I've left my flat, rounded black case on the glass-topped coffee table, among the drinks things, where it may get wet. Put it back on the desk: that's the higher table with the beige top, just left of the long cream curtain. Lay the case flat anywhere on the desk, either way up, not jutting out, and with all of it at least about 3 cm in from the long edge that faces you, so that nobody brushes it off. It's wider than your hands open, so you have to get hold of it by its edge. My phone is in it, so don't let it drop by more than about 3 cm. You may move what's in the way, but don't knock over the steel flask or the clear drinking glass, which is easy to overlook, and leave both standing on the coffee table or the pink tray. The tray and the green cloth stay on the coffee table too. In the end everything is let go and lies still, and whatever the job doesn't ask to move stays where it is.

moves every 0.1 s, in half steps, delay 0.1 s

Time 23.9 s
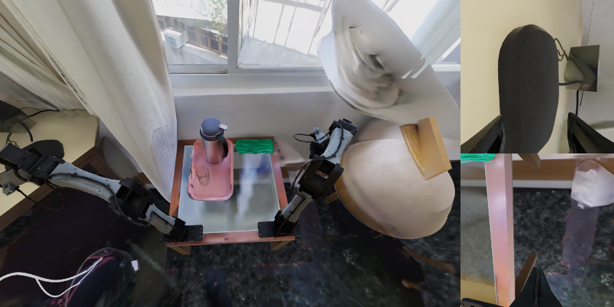C558 R600710374477596517597521509000 L326657335422548540467414538056

L566476456492506482500
L559480466492506480500
L549506483493506478500
L536532494493506476500
L522558501492506473500
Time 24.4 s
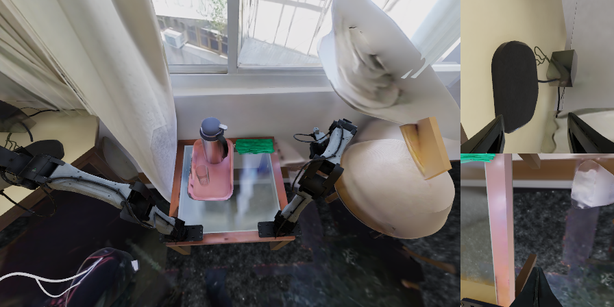C558 R600710374477596517597521509000 L333642327420544540471412538056

L518560500494506474500
L514554501493504476500
L512552501495504478500
L510548500494502480500
L508538500495502485500
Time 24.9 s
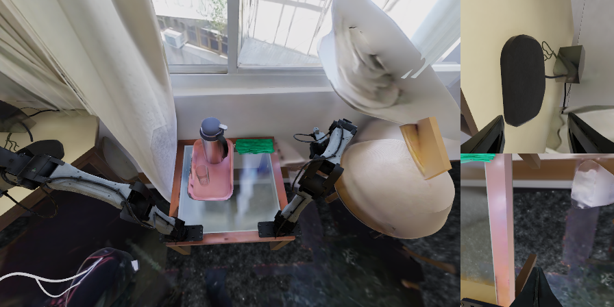C558 R600710374477596517597521509000 L335645327423549541467414540056

L506530499496502489500
L504520501498500491500
L500512500
L498506500
hold
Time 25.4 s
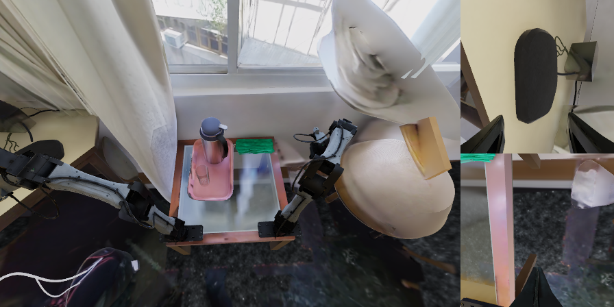C558 R600710374477596517597521509000 L336649327427555540462418542056

L500494500
L500492500
L500492500
L500492500
L500492500
L500492498
L500492498
L500492498
L500494500
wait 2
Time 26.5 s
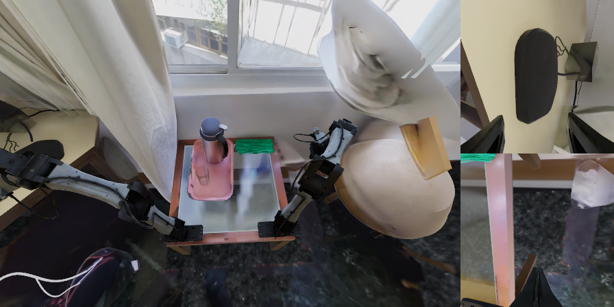C558 R600710374477596517597521509000 L336649327427555540461418541056

hold
hold
hold
hold
hold
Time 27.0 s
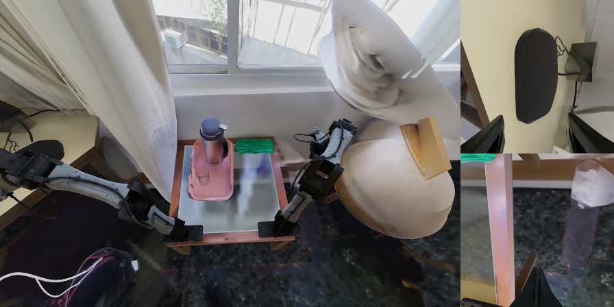C558 R600710374477596517597521509000 L336649327427555540461417541056

hold
hold
hold
hold
hold
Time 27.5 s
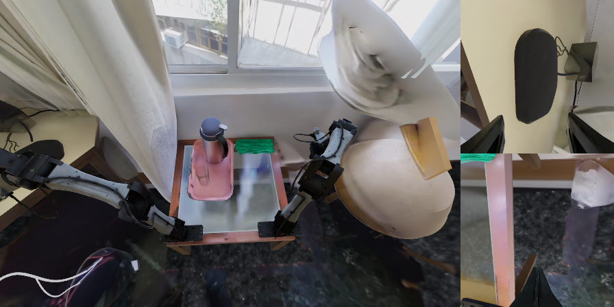C558 R600710374477596517597521509000 L336649327427555541461417541056

done
